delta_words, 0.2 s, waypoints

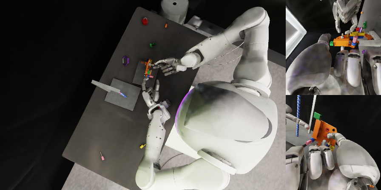R 74 923 267, -96 -23 -17, 15 -92 37, 25, tips -52 -70 199, -48 -101 198, -29 -70 100, -9 -76 95, 8 -85 85. L 61 913 172, 33 -8 94, -76 57 32, 58, tips -53 63 197, -51 132 197, -23 78 97, -4 79 90, 17 85 83. Camera 1089, 0 100 9, 100 0 0

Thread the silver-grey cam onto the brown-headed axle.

R right 3 near 1 tipaway 0 open 2t500500500i500501500 L right 0 tipaway 0 open 2t500501500i500500500m500500500
